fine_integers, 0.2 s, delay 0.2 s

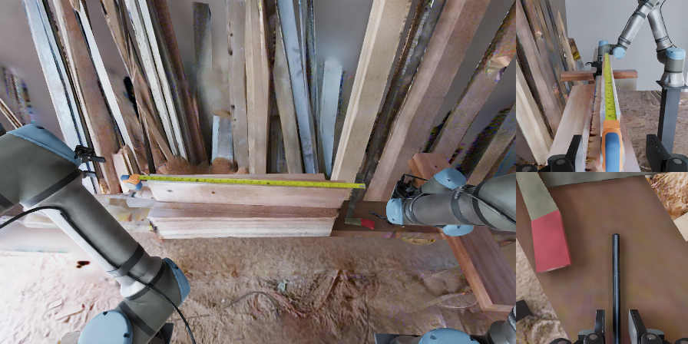R 487 -468 66, 13 20 -97, 87 -49 1, 24. L 465 575 351, -2 -99 -15, -100 2 0, 58. Camera -86 39 994, 65 3 -76, 4 -100 0
48741,-46844,6649,-26039,-15180,-3302,2366,46460,57507,35135,13074,-13314,11169,5823

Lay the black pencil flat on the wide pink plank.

48752,-46845,6318,-26020,-15184,-3286,2376,46458,57502,35147,13079,-13318,11169,5773
